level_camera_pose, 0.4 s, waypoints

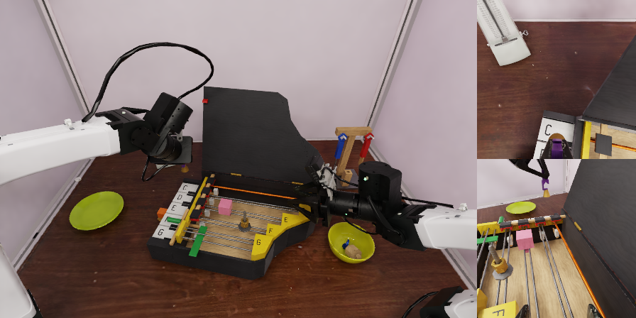R 137 460 431, -86 26 45, 47 1 88, 45. L -160 419 552, 7 70 71, 100 -4 -5, 8. Camera 630, 0 62 78, 100 1 0
R534615358414526545547501588045 L460605388507570571600496495008

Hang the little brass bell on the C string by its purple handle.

L488609379515571569598500480000
